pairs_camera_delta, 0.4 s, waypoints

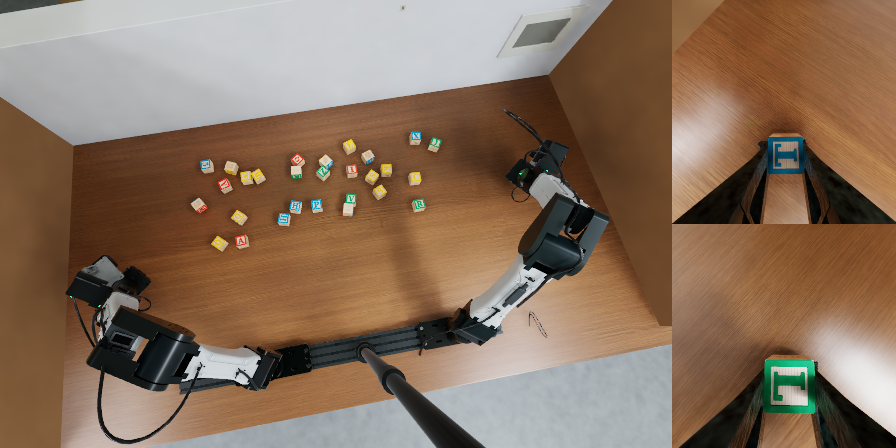R 575 -145 1012, 36 -18 92, 77 62 -18, 29. L -574 154 925, -40 -14 90, 68 -71 19, 29. Camera 952, 0 -28 -96

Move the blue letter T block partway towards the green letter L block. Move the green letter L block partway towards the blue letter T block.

R: position x=-3 y=-2 z=-13 rotation rx=+0.2 ry=-0.1 rz=-0.6 grip=-29 | L: position x=+3 y=-3 z=-10 rotation rx=-0.3 ry=+0.3 rz=+1.0 grip=-29
